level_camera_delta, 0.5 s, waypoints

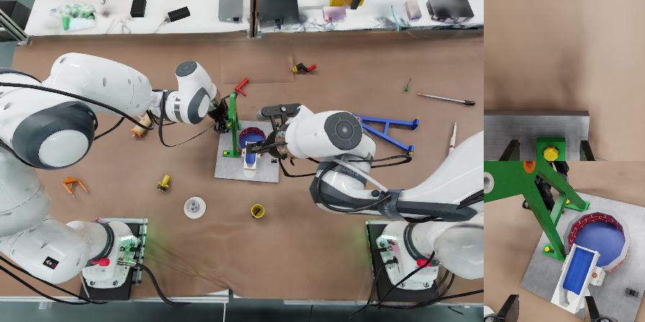R 38 690 281, -38 88 28, 91 30 29, 58. L -85 902 477, 25 97 -2, 7 0 100, 52. Camera 930, -3 94 33, 100 3 0

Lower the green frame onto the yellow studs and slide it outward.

R500500500500500500501 L503500499500499498499
